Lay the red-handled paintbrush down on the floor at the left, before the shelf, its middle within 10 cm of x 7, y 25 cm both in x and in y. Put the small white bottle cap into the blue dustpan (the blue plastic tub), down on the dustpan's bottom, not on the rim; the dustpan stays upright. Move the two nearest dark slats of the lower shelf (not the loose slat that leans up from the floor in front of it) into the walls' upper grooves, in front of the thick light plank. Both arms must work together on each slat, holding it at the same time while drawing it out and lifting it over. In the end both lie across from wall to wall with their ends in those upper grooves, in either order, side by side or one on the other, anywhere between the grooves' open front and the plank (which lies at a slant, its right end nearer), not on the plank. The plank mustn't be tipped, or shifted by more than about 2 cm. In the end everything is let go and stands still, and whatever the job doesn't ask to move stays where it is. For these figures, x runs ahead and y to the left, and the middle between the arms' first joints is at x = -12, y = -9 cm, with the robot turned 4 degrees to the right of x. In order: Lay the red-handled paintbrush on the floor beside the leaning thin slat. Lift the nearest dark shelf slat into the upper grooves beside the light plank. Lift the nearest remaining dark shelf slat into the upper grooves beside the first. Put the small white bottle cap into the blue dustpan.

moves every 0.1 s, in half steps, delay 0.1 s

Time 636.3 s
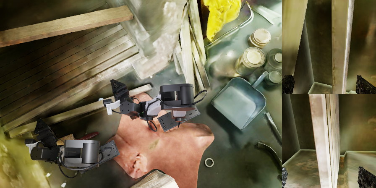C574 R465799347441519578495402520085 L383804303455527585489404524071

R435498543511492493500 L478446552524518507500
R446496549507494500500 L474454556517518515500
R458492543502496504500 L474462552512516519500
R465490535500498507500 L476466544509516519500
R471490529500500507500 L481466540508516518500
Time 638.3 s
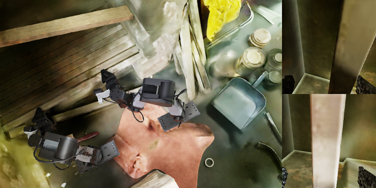C574 R454804363445519581488402516085 L380807317465523591482403518071

R496496500 L504474514506512513500
L508484510505510508500
L509492505504508505500
L506498501
hold
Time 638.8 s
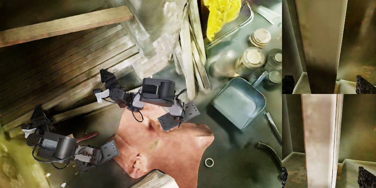C574 R453803363444518581490402515085 L380803319469518593489402515071

hold
hold
L498502496
hold
R502502501500500500460 L497502501498498499460
R502500501500500500460 L497502505498498499460
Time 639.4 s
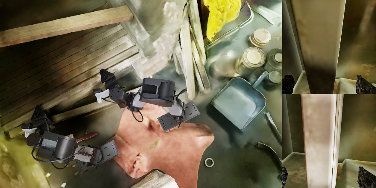C574 R453803363444518581490402515076 L380803319470517594490402515062

R502500501500500500460 L495502504498498499460
R500500500500500500460 L495502501498498499468
R500500500500500500463 L495502501498498499477
R500502500500500500480 L495502501499496497481
R500502500500500500480 L495502501499496497481
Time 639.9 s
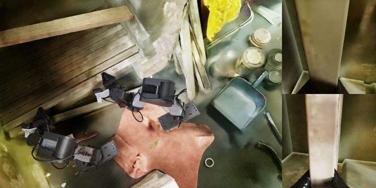C574 R453803363444518581490402515021 L380803319470517594491402515020

R500502500500500500480 L495502501499496497481
R523504488499510497490 L511506493499506495490
R545506478499522497490 L526512487498516492490
R554502460499522497490 L529506478498516492490
R558500441500522496490 L531502472500516493490
R553498441499514495490 L527500470500510493490
R542498444500506493490 L516498472499502490490
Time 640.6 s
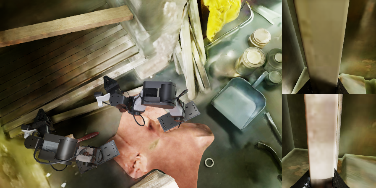C574 R456803357448518584491402516021 L381803317475518595491402516020

R552496470501502487490 L537500489498498483490
R568496491502500480490 L556502503496496475490
R577478504504500477490 L568484510498498471490
R575464511509502473490 L568466515502500469490
R552428507513500478490 L544430508506498474490
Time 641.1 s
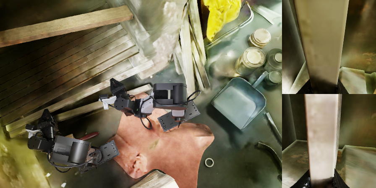C574 R466799354451519585491402517021 L389799317478519596491402518020

R533404503515498479490 L527404502510496478490
R519386500517498482490 L514384499511496481490
R510372499518498485490 L502366501514498485490
R506366497518498485490 L497358501514498488490
R509364496518498485490 L498358499514498488490
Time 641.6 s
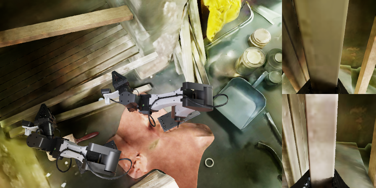C574 R469776356451512586494401510021 L392776318478512597494401511020

R510362494517498487490 L501356498513498489490
R512360495515500490490 L502354497512498491490
R515360495514502496490 L508354498511502497490
R518360497511504502490 L514358496511506504490
R503392488508502502490 L500390488509506505490
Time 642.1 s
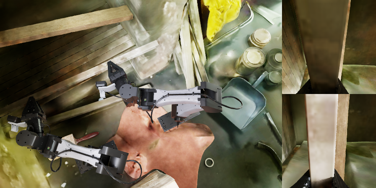C574 R467747356451503587498400503021 L391748319477504597498400503020

R487420478505502503490 L486422480506506506490
R461456468502494501490 L461456475502498504490
R441476463502486501490 L439478469502490501490
R441482463502482501490 L438484471502486501490
R446488489501482503490 L445488491502484504490
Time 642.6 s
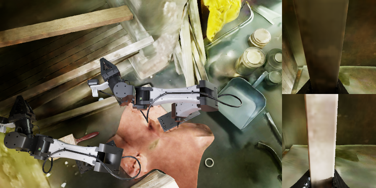C574 R461736353450501587499400500021 L385737316477501597499400501020

R447488515501480503490 L449486512502482504490
R445490537501478503490 L450488529502480504490
R443492550502476504490 L450486538504478505490
R458488528502478504490 L461482523504480505490
R464484525504482505490 L468478518505484508490
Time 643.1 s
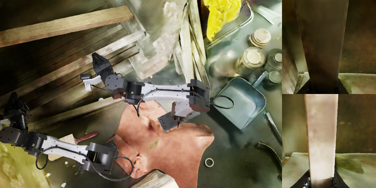C574 R453739362447502585498400501021 L378740321473503596497400502020

R474478524503488506490 L475474515505488508490
R474478529505490508490 L475474518505490508490
R481476521505490508490 L480472514505492508490
R486482515506492506490 L485480510506494506490
R489484510504494505490 L490484506506494506490
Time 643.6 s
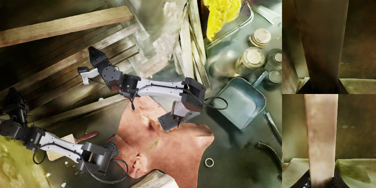C574 R449741368444503583498400502021 L375741326470503595498400503020

R492486509504496505490 L491488504506496506490
R495486504505496503490 L493488500507496504490
R497490501505496503490 L494494499505496503490
R498494499 L495498497504496500490
R499500497504496500490 L496504495
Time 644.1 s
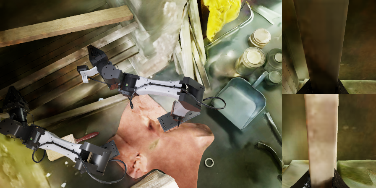C574 R448742370444502583499400502021 L374741327470503595499400502020

R499506497504496498490 L496510495
R499508497 L496512495
R500506496 L496510495
R500506496 L496510495
R500506496 L496512495
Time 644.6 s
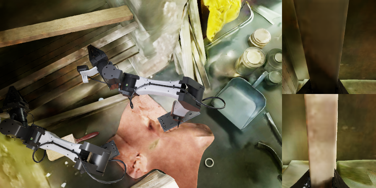C574 R447742370443501582500400501021 L374742327470502595499400501020

R500506496 L496512495
R502508497 L496510495
R499506497 L496510495
R499506497 L496510495
R499506497 L497510498
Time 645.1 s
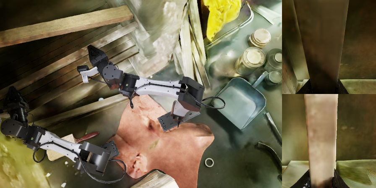C574 R447742370443500582500400500021 L374742327470500595500400500020

R499506497 L498510499
R499506497 L498510499
R500506496 L497510498
R499506497 L498510499
R501506498 L498510499
R499506497 L498510499
R500506496 L498510499
R501506498 L498510499
R501506498 L498510499
R502506497499500497540 L499510497499500495540
R502506497499500497540 L499510497498500496540
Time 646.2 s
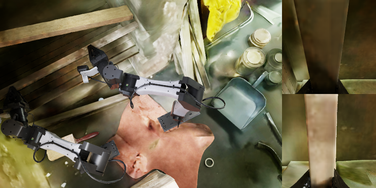C574 R447742370442500582499400500024 L374742327469499595500400499024

R520500477499504502540 L517508480498504496540
R541478466499512513526 L537490461499508502515
R553468445499514525521 L551486442499510509509
R560464438499516534509 L567480437500514516500
R551492456496516535500 L559502451498512522500
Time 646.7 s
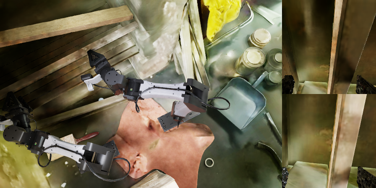C574 R450747362438507578490401500083 L375746319465503593494400501072

R541514478492516537500 L548530466496512523500
R529530498489518538500 L533554487492512521500
R521534508488518537500 L523552497493512524500
R514532511489518538500 L519544504494512526500
R507540511489516535500 L516546505494512526500
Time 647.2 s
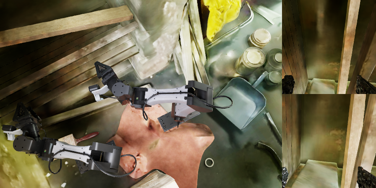C574 R455760355437508577490401503083 L380759313464506593494400505072

R505552512488516532500 L511550504495510525500
R506552510489516531500 L509550505494510526500
R504548509491516532500 L506548506495510527500
R503548511491516532500 L503546506495508527500
R501548510491514532500 L500544504495506527500
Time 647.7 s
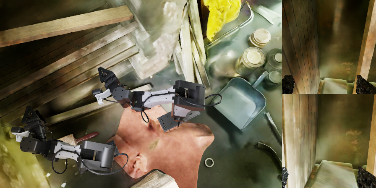C574 R456778355438514577488401508083 L381777313465511593493401509072

R500546507492512530500 L495542504496504526500
R496544507492510525500 L487542506498500522500
R489544507493506524500 L481542509499498518500
R480544518493504519500 L473538521498496515500
R477546528493504517500 L471530534499498513500
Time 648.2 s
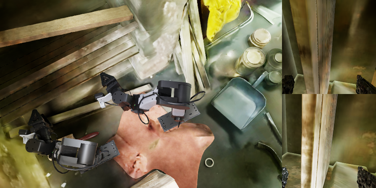C574 R455795355438520576483402511083 L380795313463516591489402513072

R482520527495506520500 L477506528500500516500
R478500541496510523500 L475496534502502513500
R472484548498510527500 L472486539504504514500
R468482555499512525500 L473492547504506509500
R470478543500512523500 L472484535506506510500
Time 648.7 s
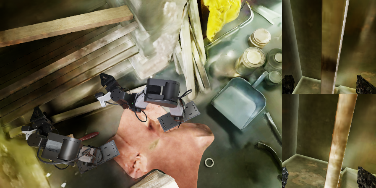C574 R454806360439526575477404514083 L379804318463521591485403517072

R474470536502512524500 L475474531506506513500
R477468535504512525500 L476470532507508516500
R481472540503514523500 L480472537505510515500
R483474541503516523500 L482474534506510513500
R483470536505516524500 L484476530506510513500
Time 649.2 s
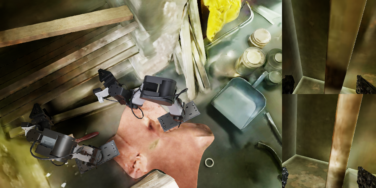C574 R451807365440526576478404516083 L377805322465522591484403517072

R481472535505514524500 L485478529506510510500
R486474536503514523500 L484478530506510510500
R486472536503514523500 L485480529506510510500
R485468529505514524500 L489480523506508510500
R487470522506512522500 L490480517505506508500
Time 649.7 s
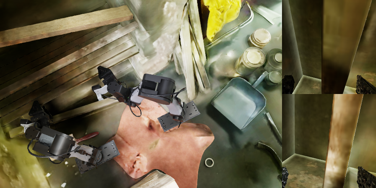C574 R450806368441525577480403516083 L376806326467521592485403517072

R489476519504512521500 L491480516505506508500
R492476518504512521500 L491480516505506508500
R490474517504512521500 L491480516505506508500
R490474517504512521500 L493480512505506508500
R493472517504510521500 L496484507503504506500
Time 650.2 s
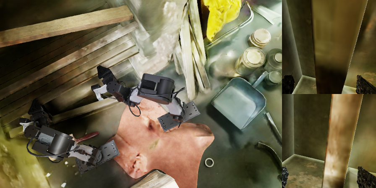C574 R449807369441525577480403516083 L375805327468521592486402517072

R498470515504510521500 L500488504504504505500
R502472513503510518500 L502492504502504504500
R503480511502508513500 L502494504
R501488505500506507500 L505494503
R501496503 L503496502
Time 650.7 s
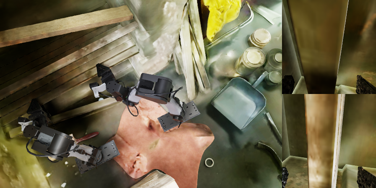C574 R448803370443519580489402515083 L374803327468519593488402516072

L503498502
hold
R499504497
R499504497
R499504497
hold
R499504497
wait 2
R501504498499498497460 L496500502500500500460
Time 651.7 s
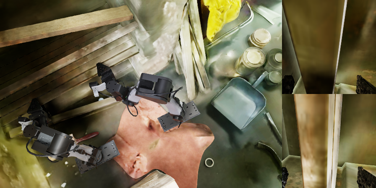C574 R449803371444518581490402515083 L375803328469518593489402516072

R500504500499498497460 L497500505500500500460
R500504500499498497460 L497500505500500500460
R499504497499498497460 L499504502500500500467
R499502497501498498464 L497504501500498500476
R501504498499498497480 L497504501499498497481
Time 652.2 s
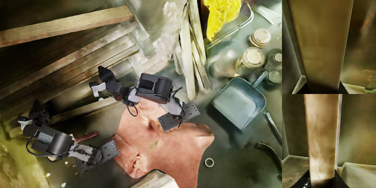C574 R448802371444518581491402515021 L374803328469518594490402516020

R499504497499498497480 L497502501499498497481
R501504498499498497480 L497502501499498497481
R520504489501508498490 L514506492499506497490
R541502478501518498490 L532508482499514497490
R558504457499522497490 L544508465499518495490
R572504438499524497490 L558508453500522493490
R573504427499520495490 L561506443498518492490
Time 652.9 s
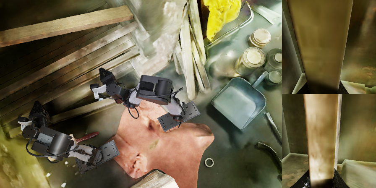C574 R451802367446517582491402515021 L376803326472518594491402516020

R569500427500516496490 L557504438500514493490
R555498430500508496490 L543500446500506493490
R543496435501502494490 L528498452501498491490
R553496466503500488490 L545498475498496483490
R564496489502498480490 L560500493496496475490
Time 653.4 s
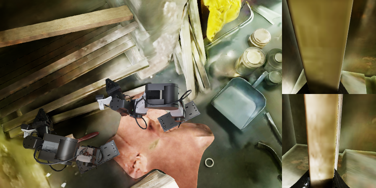C574 R460802354451518585491402516021 L382803317477518596491402517020

R571478505506498478490 L570482507498498471490
R571464514508500475490 L569468513500500468490
R548430510513500478490 L547430507505498473490
R527404505517496480490 L530404501509496477490
R513386501517496482490 L514382499511496481490
